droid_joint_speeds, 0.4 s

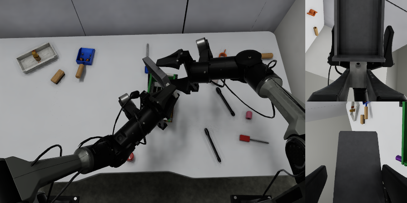R joints 12 102 -71 77 60 -11, 360 -34 248, 19 91 -36, -24 -32 -92, 81. L joints -55 93 -41 -16 -49 -100, 290 -46 265, 73 -68 4, 26 34 91, 24. Camera 9 2 853, 40 0 -92, -1 -100 -1

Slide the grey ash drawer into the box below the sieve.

[-0.07, -0.05, 0.02, -0.04, 0.07, 0.01, 0.18, 0.00, 0.00, 0.00, 0.00, 0.00, 0.00, 1.00]
